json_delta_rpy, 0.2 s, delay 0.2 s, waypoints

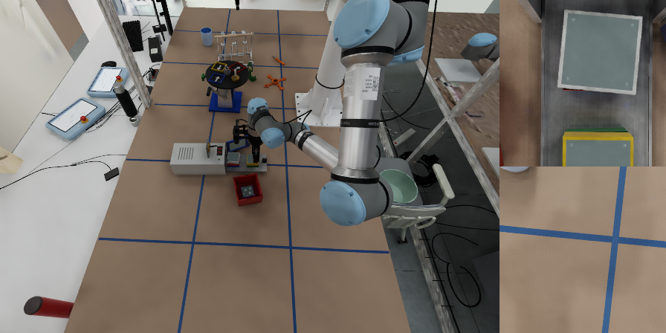R 506 -773 196, -4 2 -100, 10 -100 -3, 87. L 359 401 77, 0 1 -100, 4 -100 -1, 71. Camera 377 1107 1048, 1 -55 -83, -100 -3 1

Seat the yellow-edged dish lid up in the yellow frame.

{"left": {"position": {"x": 12.3, "y": -1.9, "z": -11.9}, "rotation": {"roll": -0.3, "pitch": -0.1, "yaw": -0.2}}}
